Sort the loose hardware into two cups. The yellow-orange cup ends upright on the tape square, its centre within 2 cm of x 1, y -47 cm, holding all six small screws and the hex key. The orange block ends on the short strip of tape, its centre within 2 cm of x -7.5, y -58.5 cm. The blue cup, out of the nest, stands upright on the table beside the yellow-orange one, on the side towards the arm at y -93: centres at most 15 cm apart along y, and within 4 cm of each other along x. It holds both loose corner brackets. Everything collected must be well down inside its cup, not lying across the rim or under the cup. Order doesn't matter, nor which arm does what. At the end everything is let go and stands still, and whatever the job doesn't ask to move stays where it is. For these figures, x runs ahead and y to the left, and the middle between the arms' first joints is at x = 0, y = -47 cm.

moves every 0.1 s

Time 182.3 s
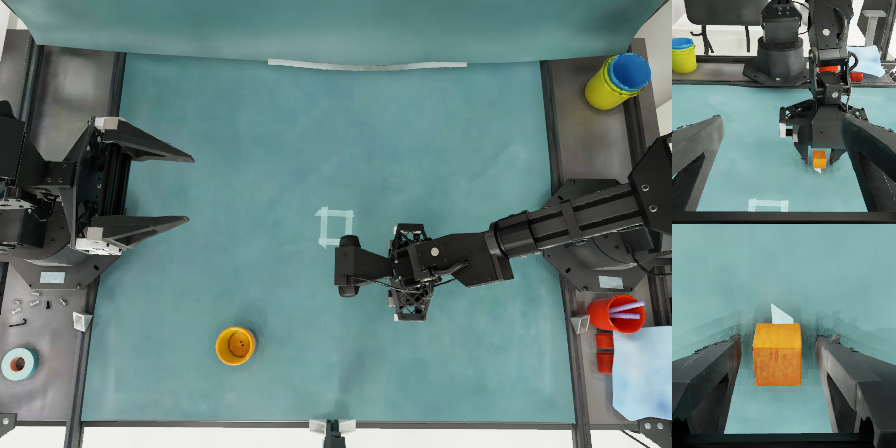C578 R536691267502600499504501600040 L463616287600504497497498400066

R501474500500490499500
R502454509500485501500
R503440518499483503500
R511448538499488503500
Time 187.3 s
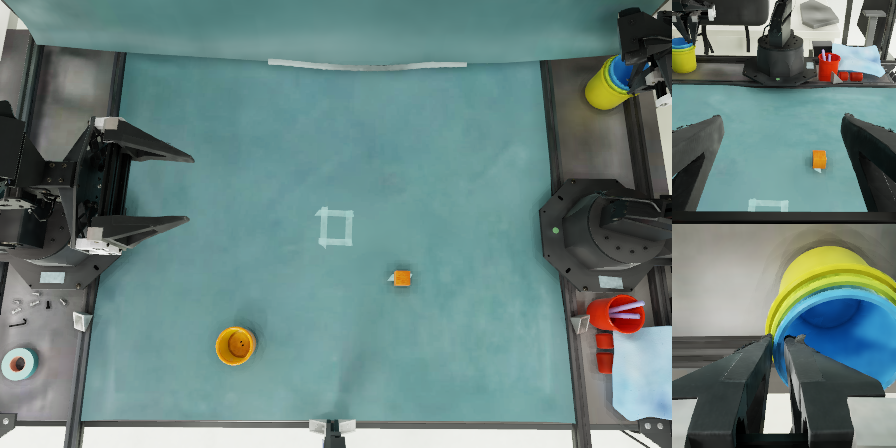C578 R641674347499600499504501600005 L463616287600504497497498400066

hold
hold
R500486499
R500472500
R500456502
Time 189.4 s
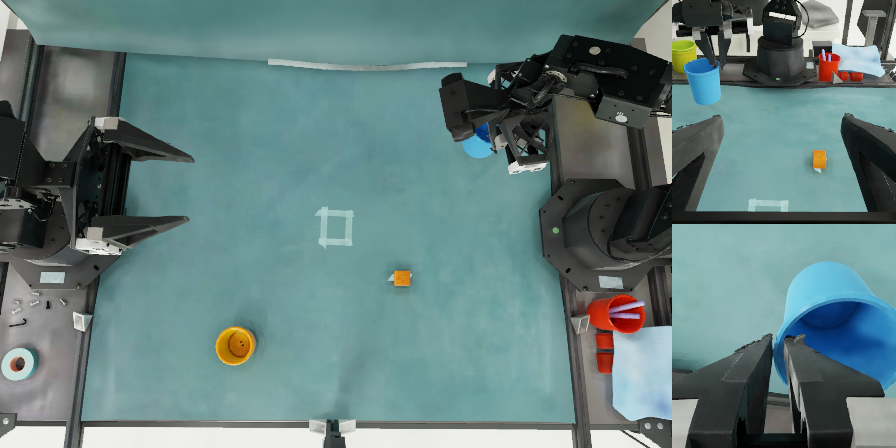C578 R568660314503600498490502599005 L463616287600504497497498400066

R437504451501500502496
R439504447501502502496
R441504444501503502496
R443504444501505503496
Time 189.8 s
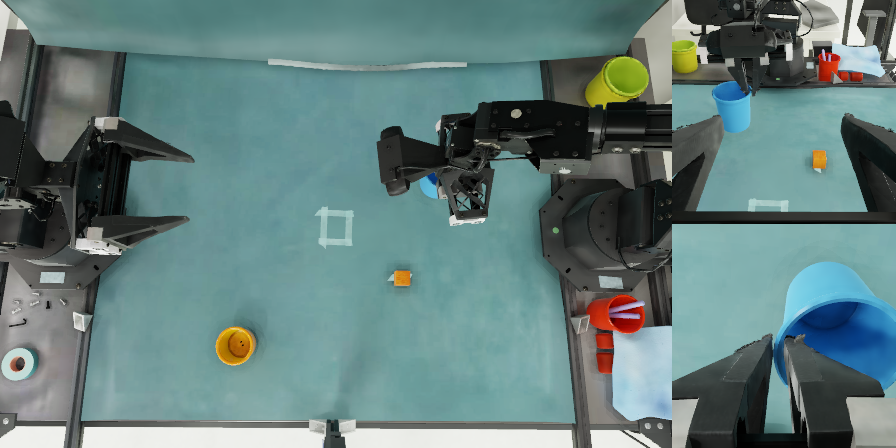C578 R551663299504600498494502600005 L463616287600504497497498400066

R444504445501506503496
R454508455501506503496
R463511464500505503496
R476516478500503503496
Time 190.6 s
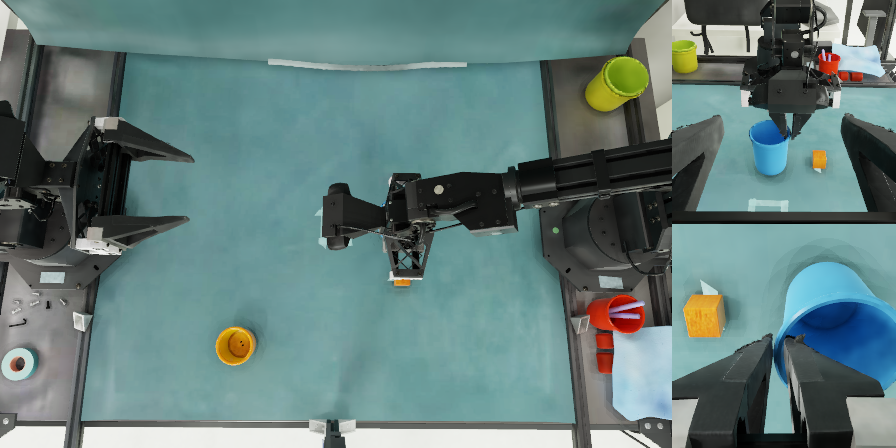C578 R532673281503600499504501600005 L463616287600504497497498400066

R498497497
R499497497
R498497496
R497496496
R497496496
R498497496
R498497497
R498496497
R498496497
R497496496
R498496497
R497496496
R497496496
R497496496
R498495497
R497495496
R498496497
R498496497
R497496497
R497496497
R497496497
R497496498
R498497498
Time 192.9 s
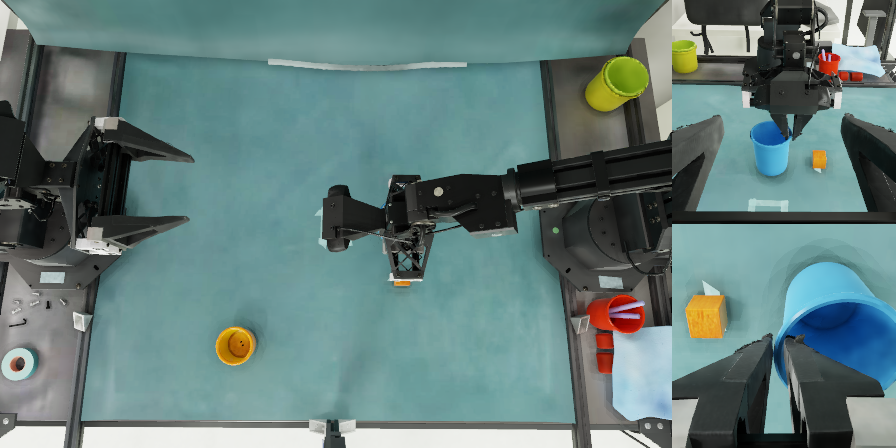C578 R532674281502600499504501600005 L463616287600504497497498400066

R498501498
R498501498
R499501498
R501501498500500500519
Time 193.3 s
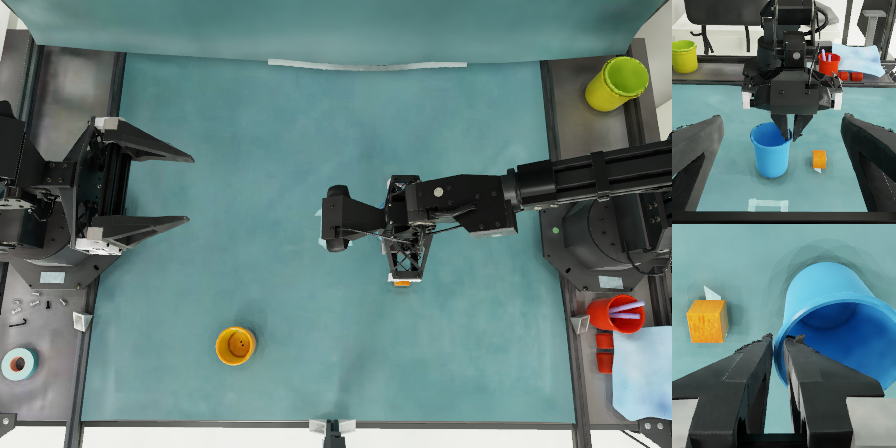C578 R531674281501600499504501600007 L463616287600504497497498400066

R500500499500500500519
R500500499500500500513
R500499499
R500486499500498500500
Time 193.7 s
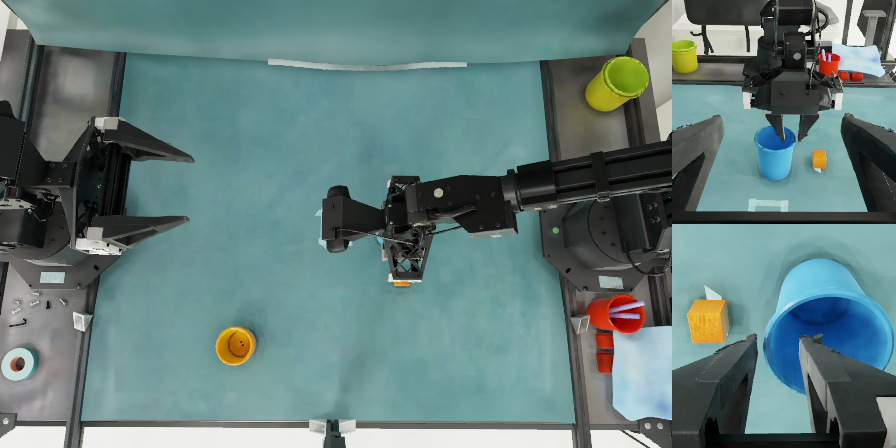C578 R532674281502600499504501600022 L463616287600504497497498400066

R500472499500495500500
R514460492500488501500
R527455485500483503500
R547470476500477503505
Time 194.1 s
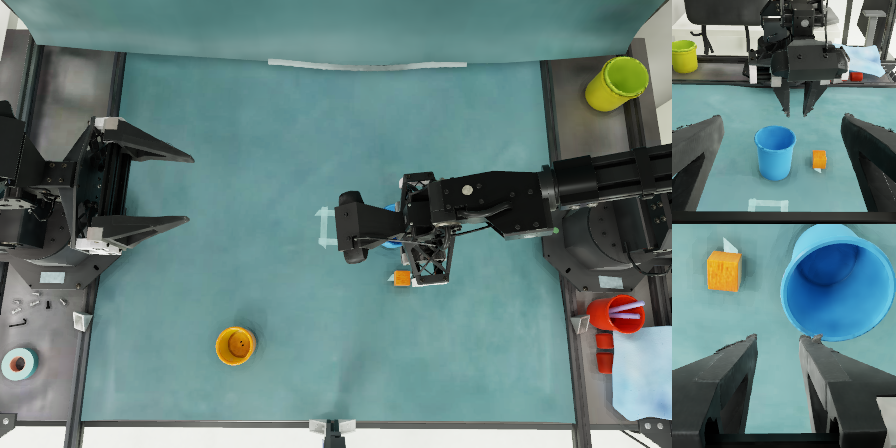C578 R536664278503600499493501600022 L463616287600504497497498400066

R561488471500473502505
R566499470500470501507
R567503470500468500500
R564504472500467500505
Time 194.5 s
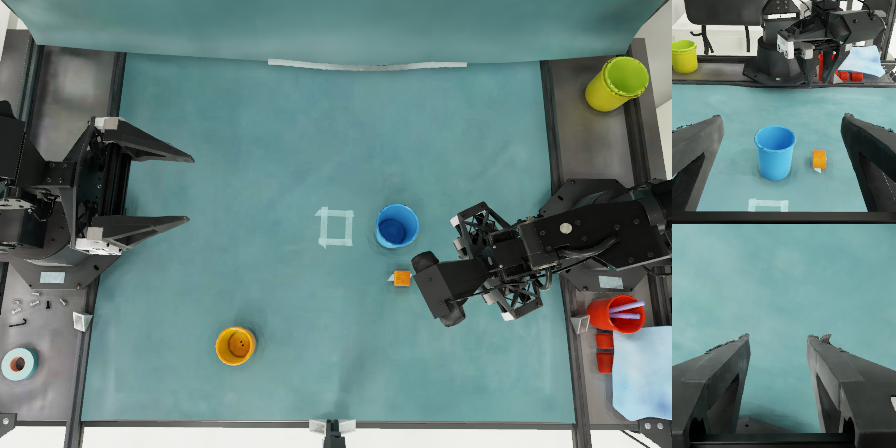C578 R561662266502600500454501589031 L463616287600504497497498400066

R560504474500466500500
R555504477500466500500
R552504479500466500500
R547504480500466499505
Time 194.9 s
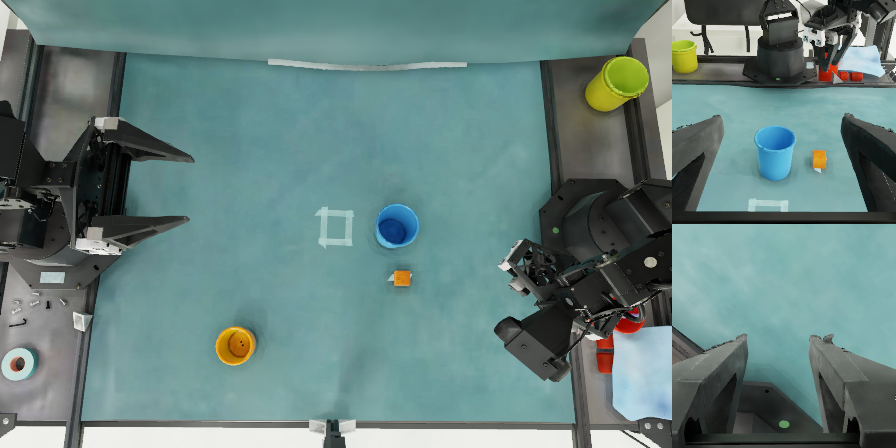C578 R578663258501600500425501567033 L463616287600504497497498400066

R544504482501466499505
R542505483501466499505
R540505483501466499500
R538505484501466499500
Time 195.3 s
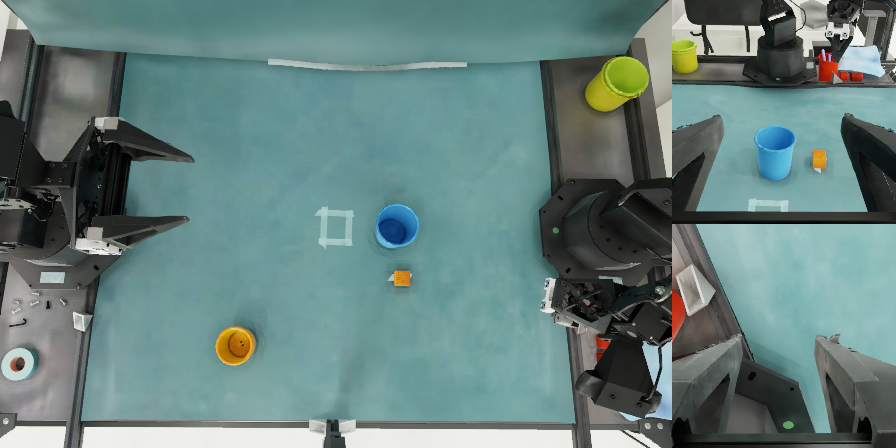C578 R593663251501600500405501530039 L463616287600504497497498400066

R537506485501466499500
R534514487501470500500
R531521488501475500500
R520528492501486499500
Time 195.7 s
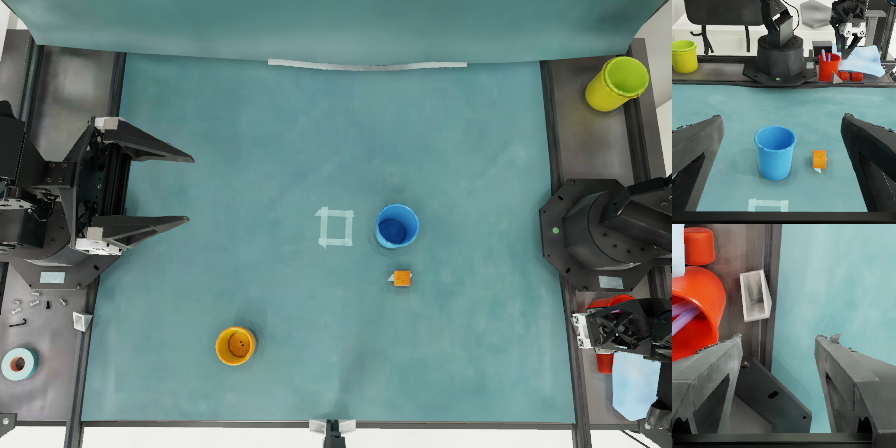C578 R605667245500600499400500494039 L463616287600504497497498400066

R511532496502495499500
R504522499
R503511501
R502505502
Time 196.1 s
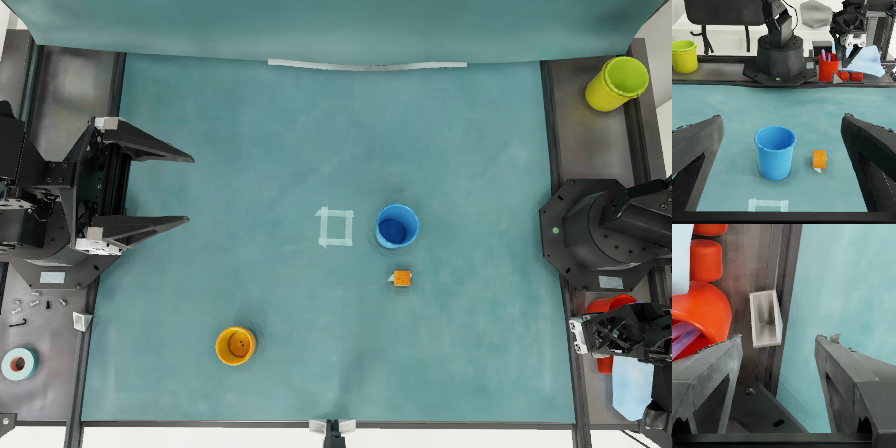C578 R608674244501600500401501489039 L463616287600504497497498400066

R501503501
R501503502
R501502501
R500502501
R501502501
R500502501
R501502501
R500502501
R500502501
R500502501
R501503501
R501502501
R500502501
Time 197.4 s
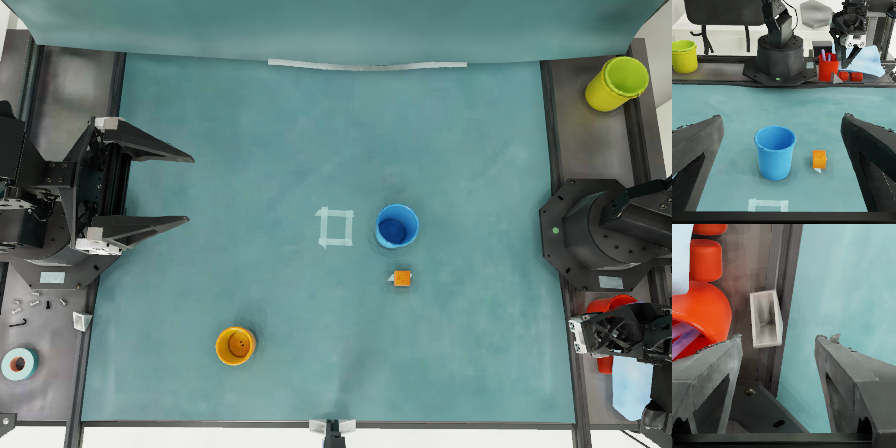C578 R608675244501600500401501489039 L463616287600504497497498400066

R500502501
R500502501
hold
R501502501
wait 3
R501505503504493489493
R501509505506486478493
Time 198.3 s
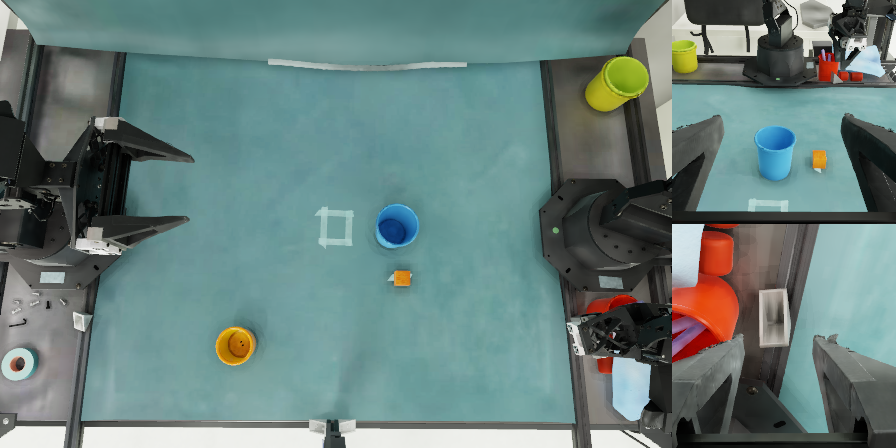C578 R609676245509600504402509481035 L463616287600504497497498400066

R499510505505489477491
R499510502503494480494
R502512500501497489500
R502513499500499495500
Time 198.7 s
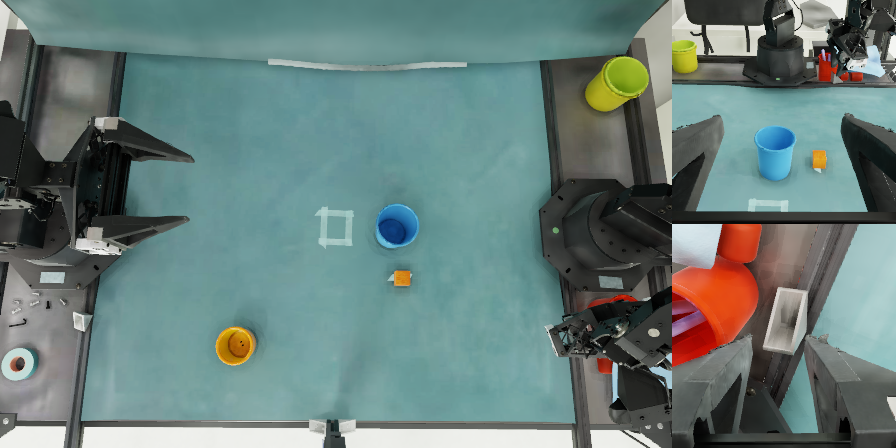C578 R609681246528595509408530474028 L463616287600504497497498400066

R503514499
R505516502
R504510503
R503505503
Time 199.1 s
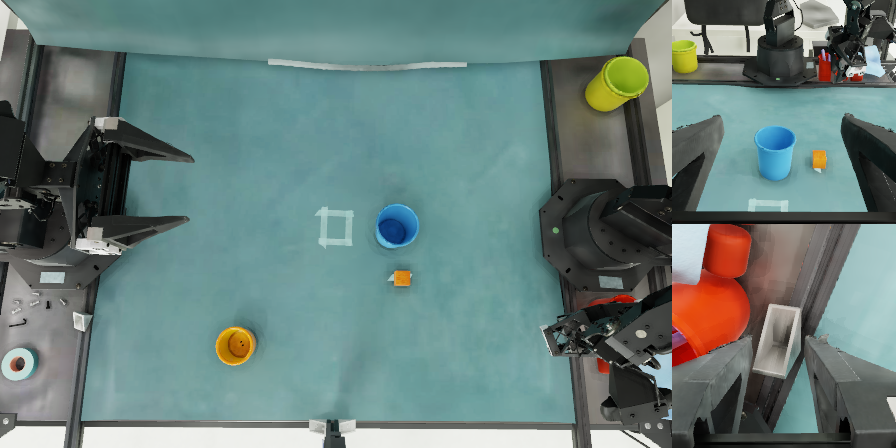C578 R610685246529595509408530475028 L463616287600504497497498400066

R503501501500499499473
R503500501500498499473
R502500501500498500482
R502500502500498499482
R502500502500499499482
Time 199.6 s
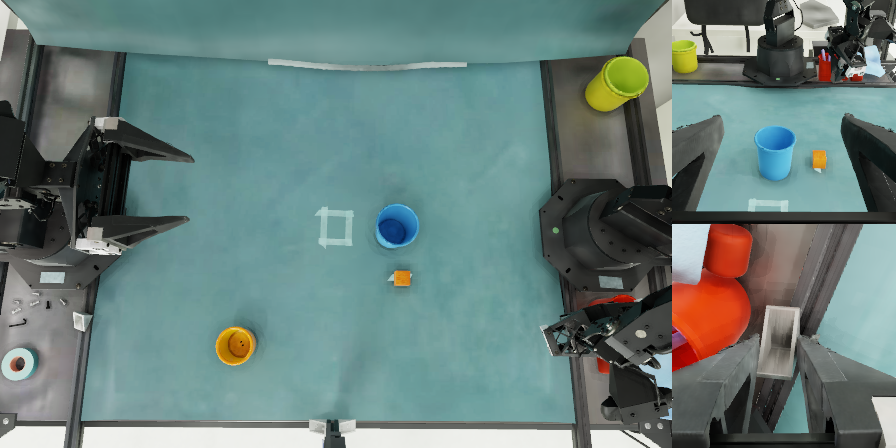C578 R610685246529595509408530474019 L463616287600504497497498400066

R502487501498495500490
R502472501495492502490
R494453500491491504490
R484440497489493506490
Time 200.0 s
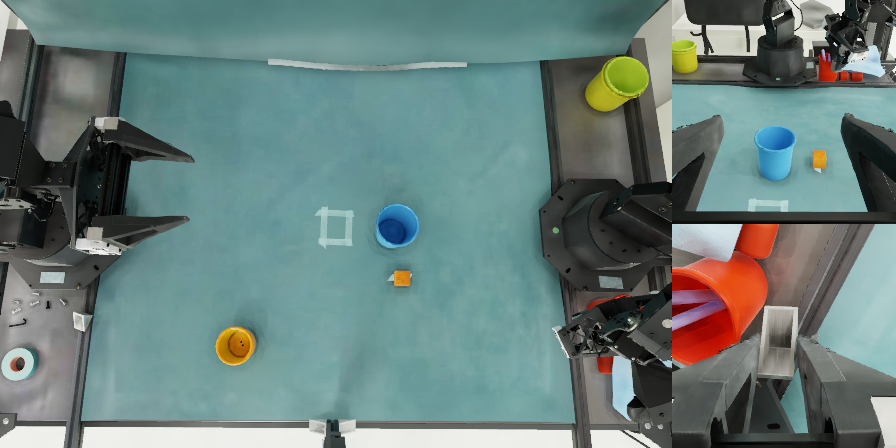C578 R610675247526597505410526465019 L463616287600504497497498400066

R460449497489504508490
R441464498489514510490
R428480505491519511490
R424488511492519513490
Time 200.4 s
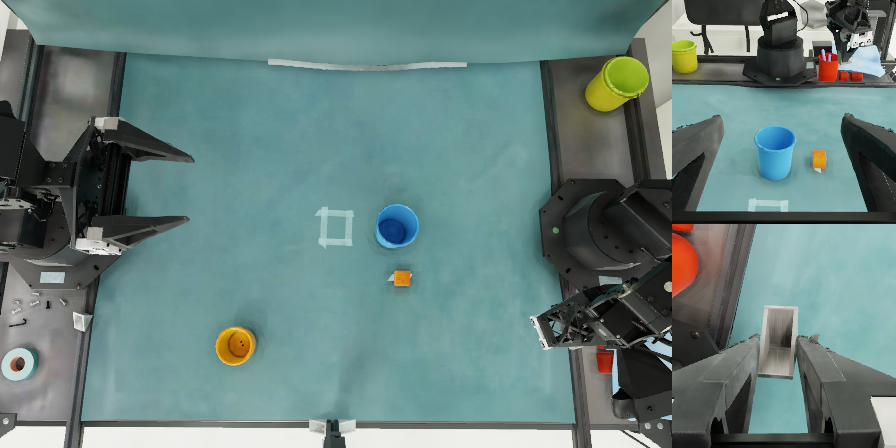C578 R590664248514599491404511476019 L463616287600504497497498400066

R427492522495518513490
R429491531496517514490
R433490540499515515490
R437489546500514515490
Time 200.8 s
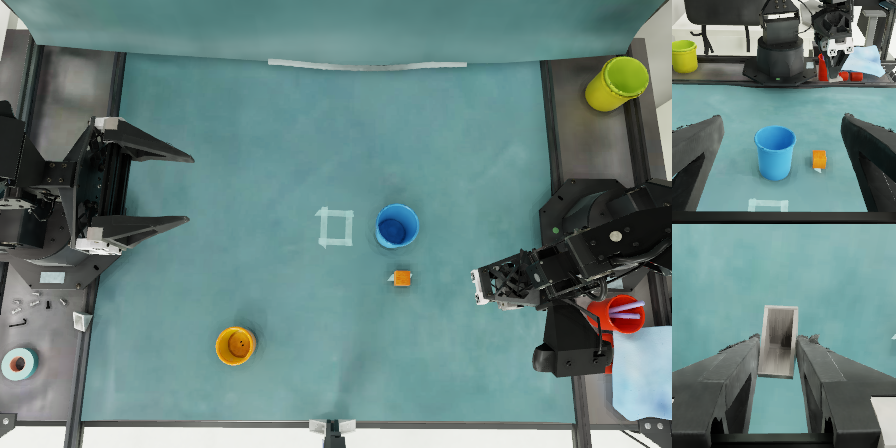C578 R567663260496599487400495496019 L463616287600504497497498400066

R438489549503511515490
R439489550504509514490
R440488550506506514490
R440488550507504513490
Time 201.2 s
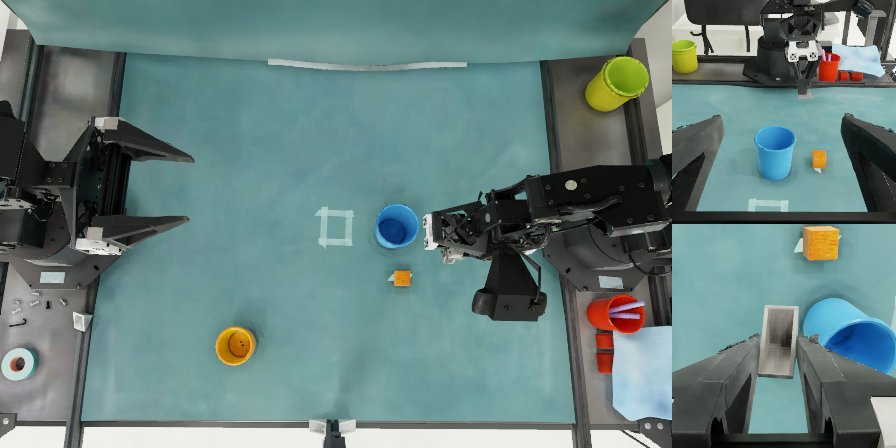C578 R548661277480598494402481504019 L463616287600504497497498400066

R448496542507502511490
R456504534506501508490
R469512520503500505490
R477516512501500504490
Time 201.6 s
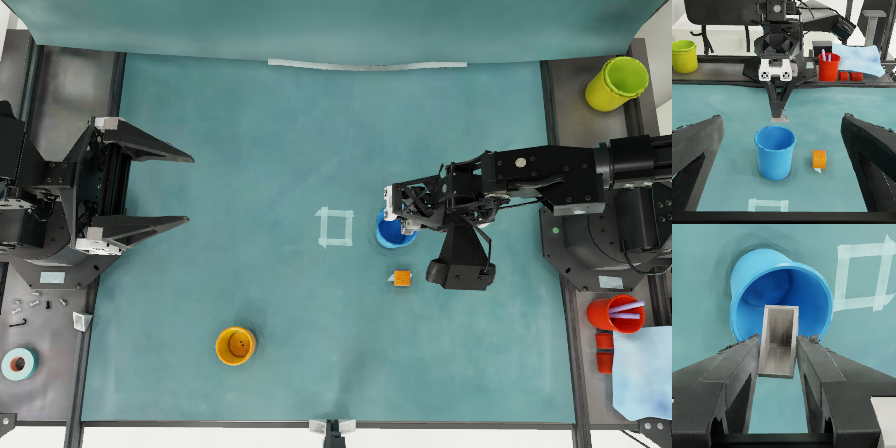C578 R535665287474597500404474504019 L463616287600504497497498400066

R486509506500500503490
R491500504
R495496503
R496495502
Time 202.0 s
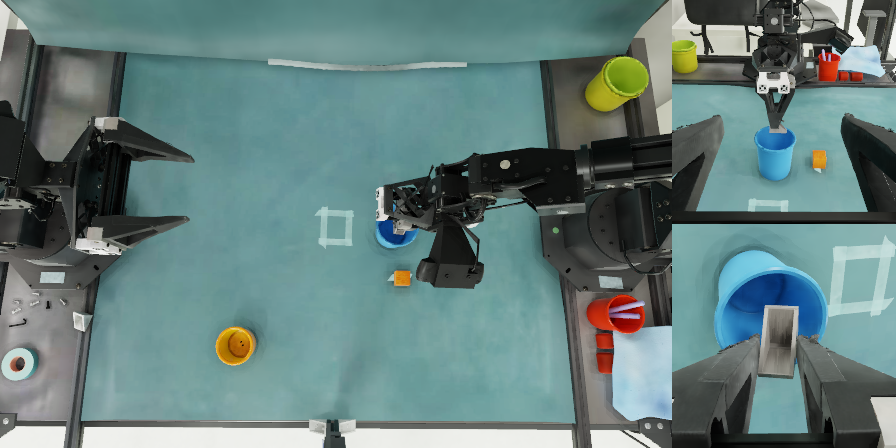C578 R533668288473596500404473503019 L463616287600504497497498400066

R496494503
R497493503
R496494503
R497494503
R496494503
R496494503
R497494503
R496494502
R496494503
R497494503
R497494502
R497494502
R496493502
R496494503
R497494502
R496494502
R497493503
R497494503
R496494503
R496493503
R497494503
R494502505 L494508489501505507500
R490510507 L488515477502509514500
R490514508 L483521465505515520500
R492516507 L480522460506518522500
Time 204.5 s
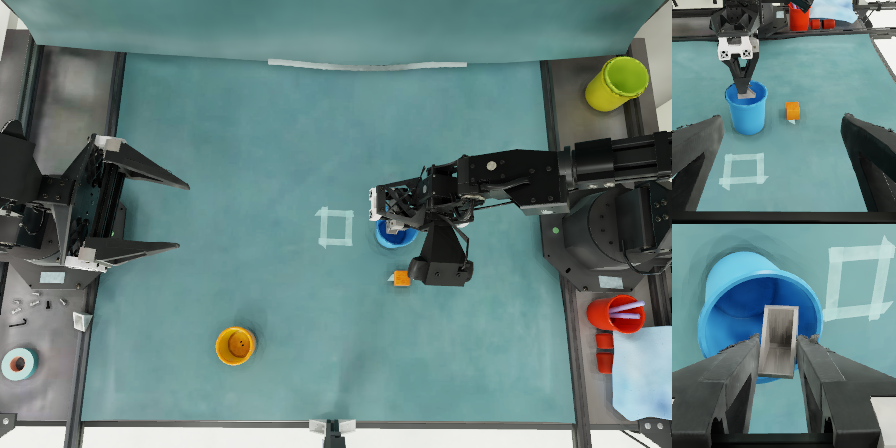C578 R531672289473596500404473503019 L459623279596523485484500401066

R494514505 L477524459508519523493
R495512503 L476524459510520523493
R497506503 L475524462511521522493
R498502503 L474525464512521522500
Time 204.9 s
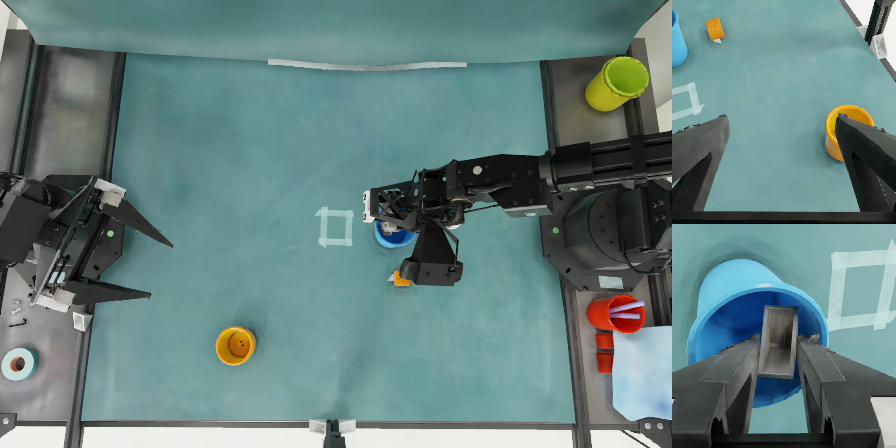C578 R529677289472596500404472503019 L449633265579551467459504409058

R500499503500501501514 L471526468512520522495
R500498503500501501505 L468526468513521521500
R500497503 L466525473515521520495
R499496503 L464525476516522519500
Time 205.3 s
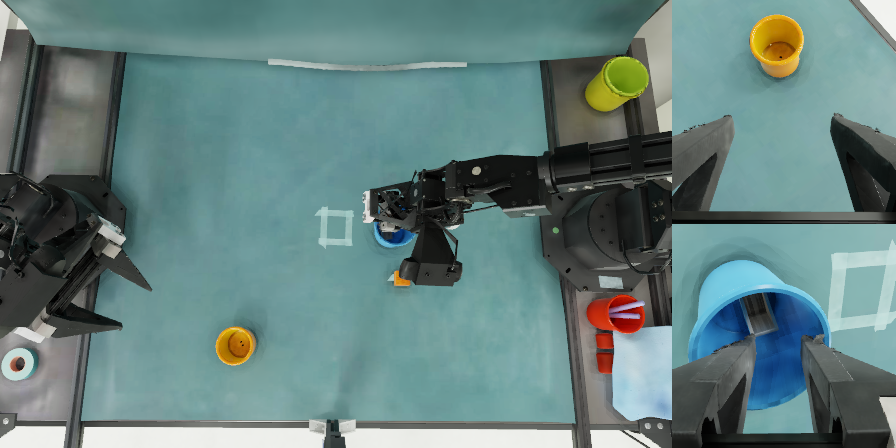C578 R529677289472596500404472503024 L437644254553575461436505423053

R503485503500502499500 L461525482517522518500
R507475503500504497500 L459524486517522517500
R515459507499508496500 L458522491518522515495
R521447511498511496500 L457521495518522514495
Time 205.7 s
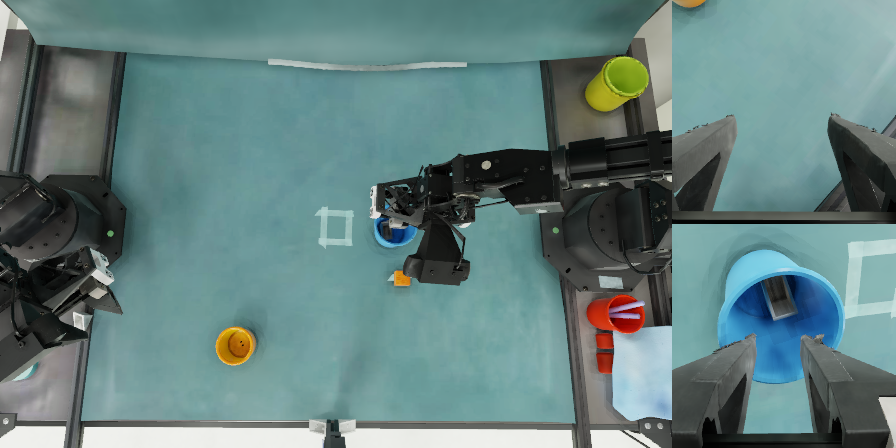C578 R534671290480598500403480509023 L422653250526591469417505444050

R535456522498517494507 L458520498519523513494
R545468532498521493507 L459520500519524512500
R552480537498525492509 L460520500519525511500
R556488537498527491505 L462521500519525509500
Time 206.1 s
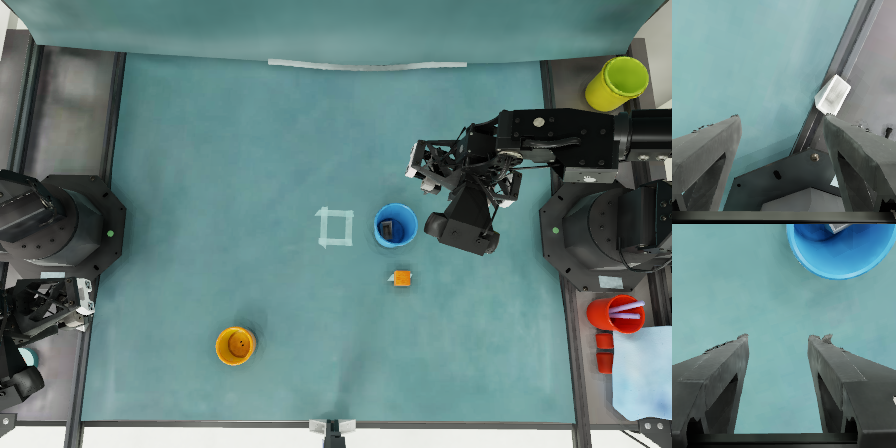C578 R550662299490599501406490534033 L408661250506599488404502472046

R554490535498528492507 L469525500516520507500
R552491533498528492500 L475528500512515505500
R543493526497524494505 L484531502507507503500
R535494521498520495500 L490532503503502501500
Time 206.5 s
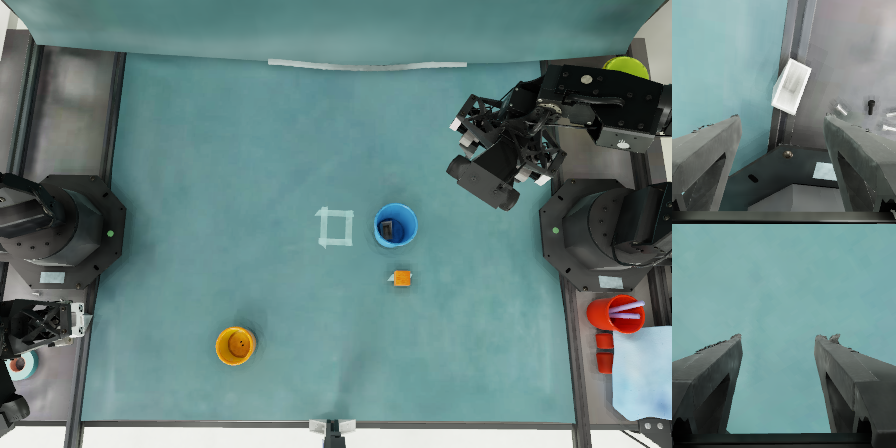C578 R566659310499600500421500561040 L400671249500600500401500489046

R521496512499512497500 L496521503
R509497505499505499500 L498510504
R503498501 L498504504
R502498500 L499502503
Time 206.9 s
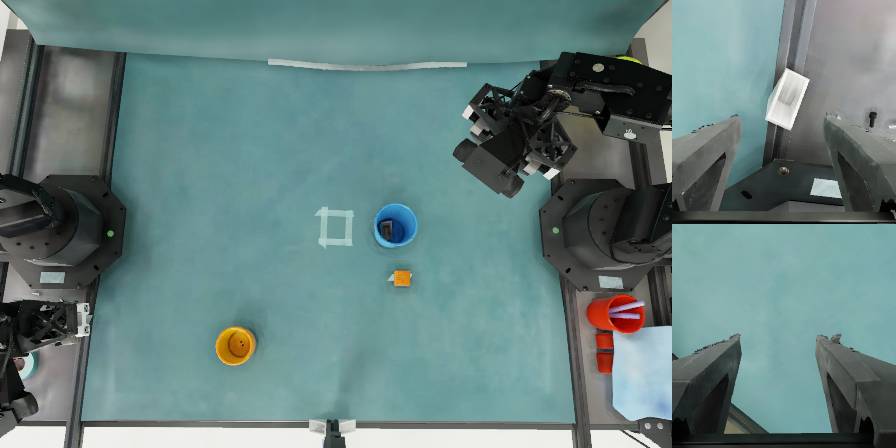C578 R570659311501600499425502567040 L399674249500600500401500488046

R502498501 L498502504
R502498501 L499502504
R501498501 L499502504
R501499500 L499502504
L498502504
L498508506501513500492
L498513508501526500492
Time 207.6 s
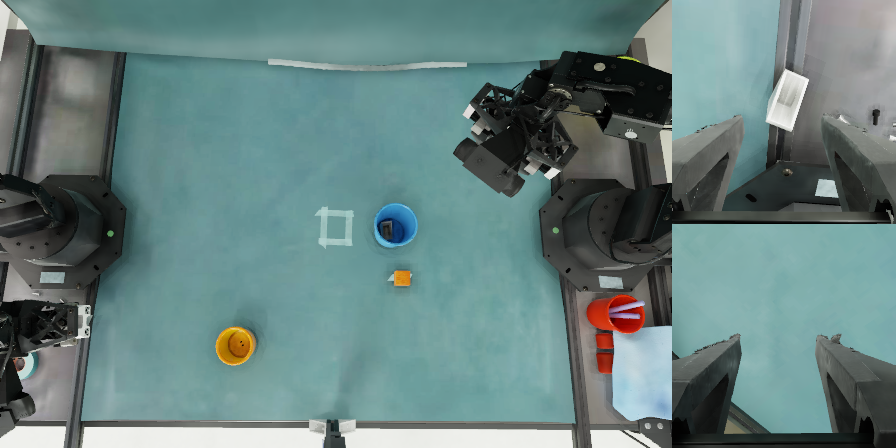C578 R570659311501600499426502567040 L399676250500600500400500498041

L498516509501533500492
L498517510502535500495
L498518509502525500500
L498519508501517500500
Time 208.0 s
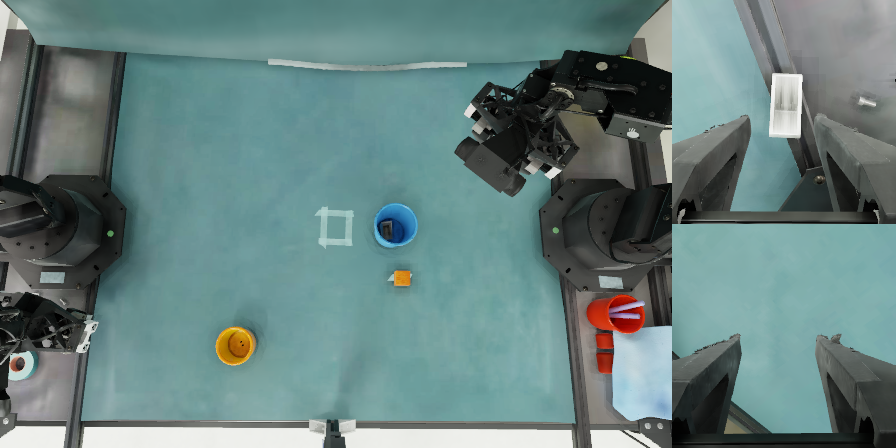C578 R570658311501600499426502567040 L399681251500600500406500534035

L498518507501508501500
L498518505501503501500
L498512505
L499507505
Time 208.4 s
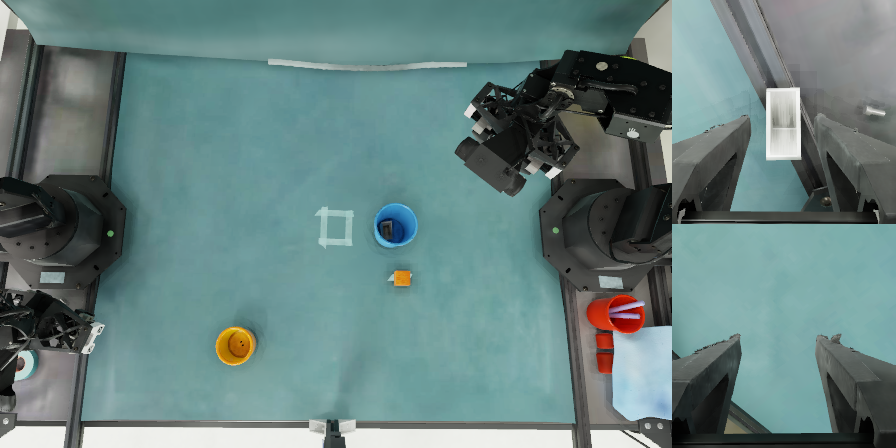C578 R570658311501600499426502567040 L399686251500600500408500539035

L499503506501500500465
L498502505501500500465
L498502505501500500479
L499501505501500501482
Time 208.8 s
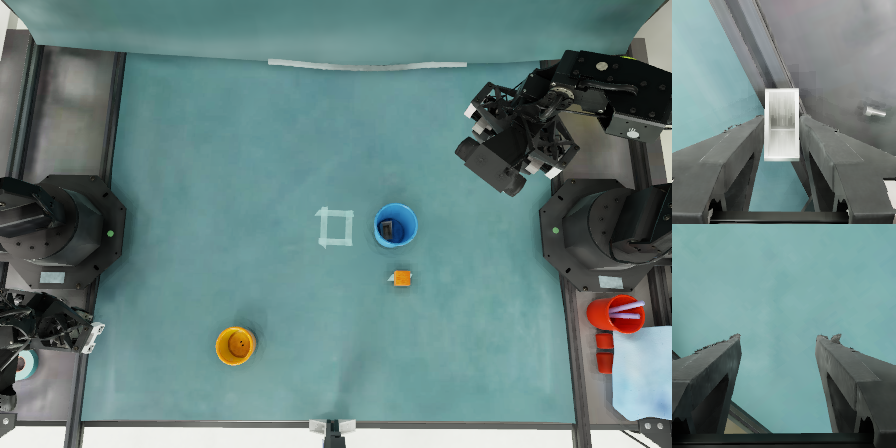C578 R570658311501600499426502567040 L399686251500600500408500539018

L499501505501500501482
L499501505501500500482
L499487505500502500490
L499473505500505500490
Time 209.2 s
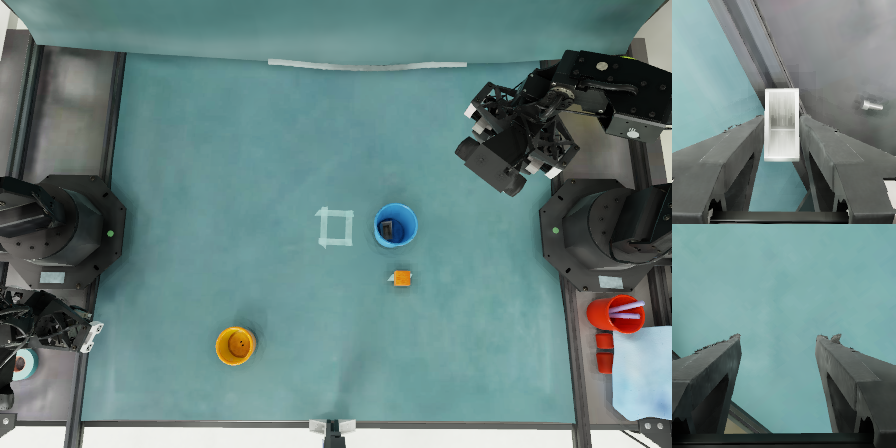C578 R570658311501600499426502567040 L399685252500600500408500540018

L507452505498502499490
L517439505496498499490
L538448512496485498490
L554463519497473498490
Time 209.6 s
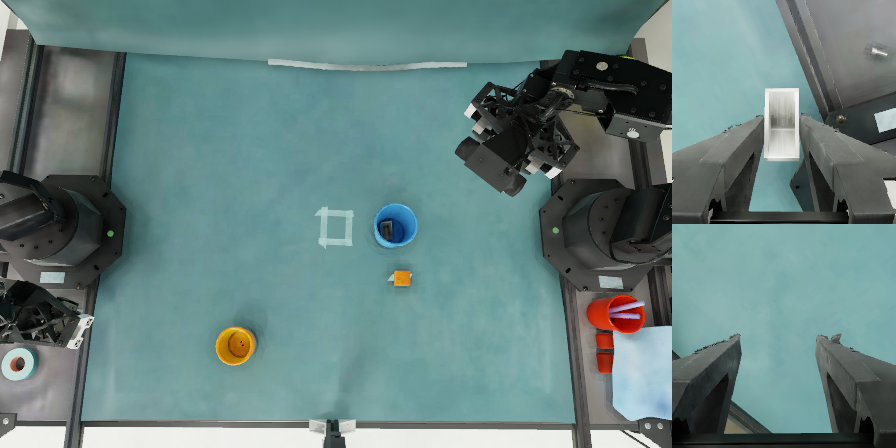C578 R570658311501600499426502567040 L407667254502600497406503535018

L567478523497467497490
L571487524497469496490
L573492524498474496490
L574492523498479495490
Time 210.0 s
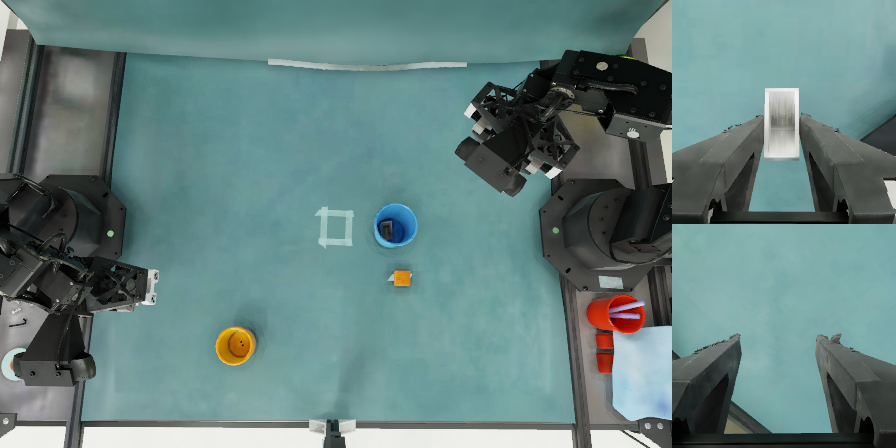C578 R570658311501600499426502567040 L432663262507600495400507500018

L575492524498485495490
L575492524499489494490
L575492525499492494490
L575491524500495494490
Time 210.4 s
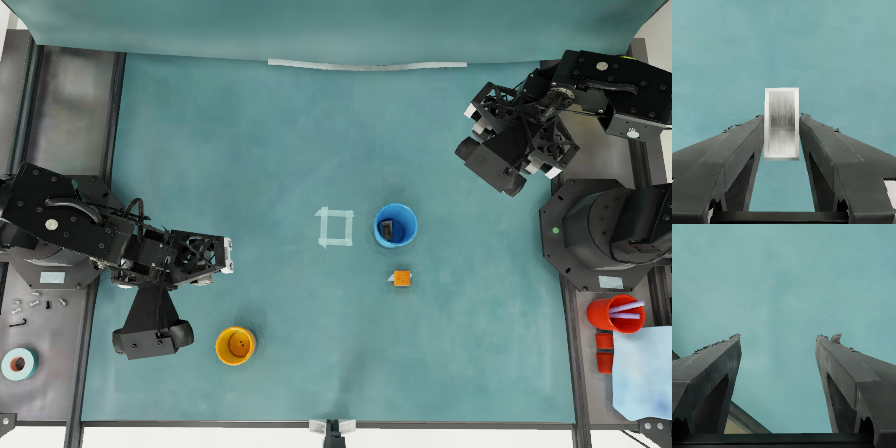C578 R570658311501600499426502567040 L458661269513599496401513488018

L574491524500498494490
L575491524501499494490
L575490525501501494490
L575488526502502494490
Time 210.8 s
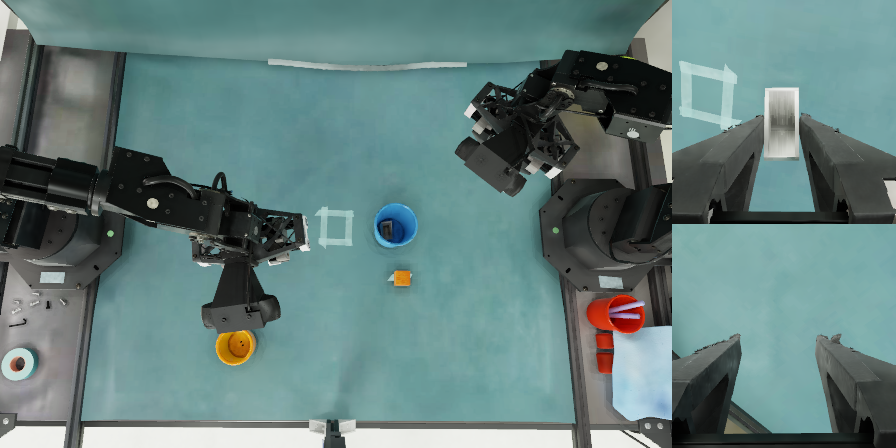C578 R570658311501600499426502567040 L485661276518598497402518490018

L574488526502504494490
L574487526502504493490
L574486526502505493490
L572485527502505494490
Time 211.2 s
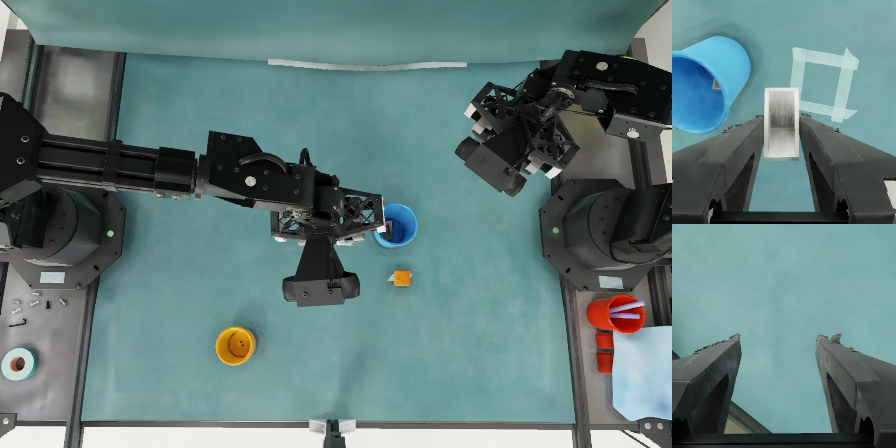C578 R570658311501600499426502567040 L512660283524597498403523498018

L561491523502505494490
L550497519502504495490
L534504511501502496490
L522508507500500497490
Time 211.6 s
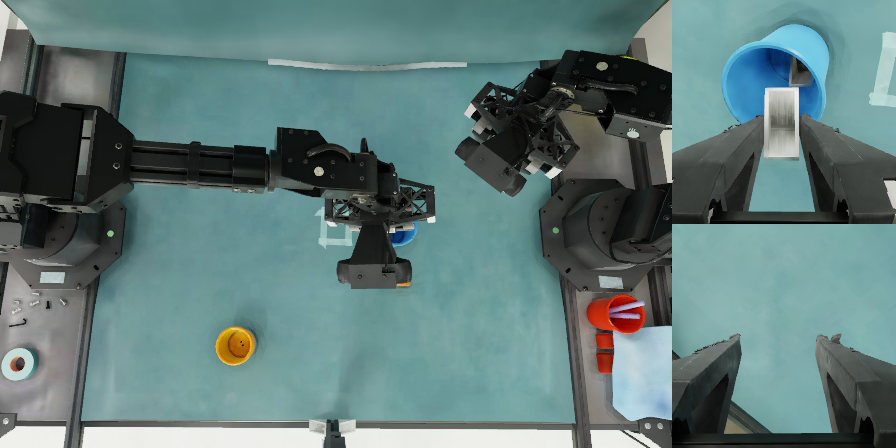C578 R570658311501600499426502567040 L528666288525597499403525503018

L511500505500499497490
L506490504500499496490
L503483505500499496490
L502483504499499496490
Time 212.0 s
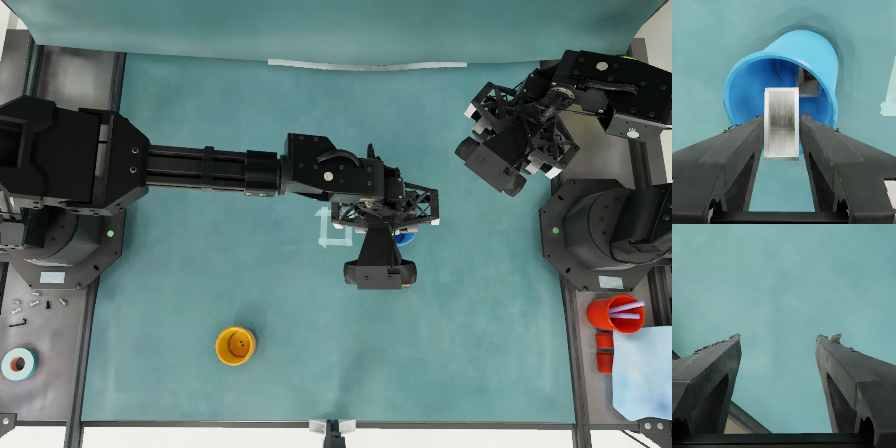C578 R570658311501600499426502567040 L530669288526597499403526504018

L501483503499499497490
L501483504500499497490
L501484504
L501484504
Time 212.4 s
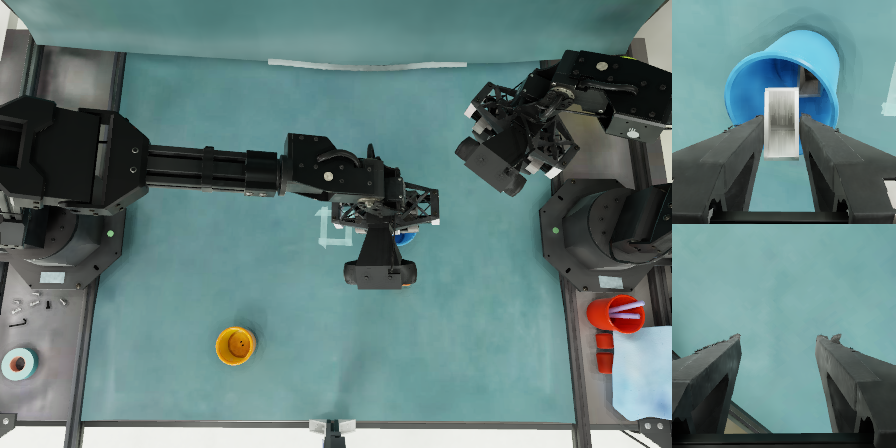C578 R570658311501600499426502567040 L530669288526597499403526504018

L501484504
L501484504
L505488506500499497490
L509497506
L510503506
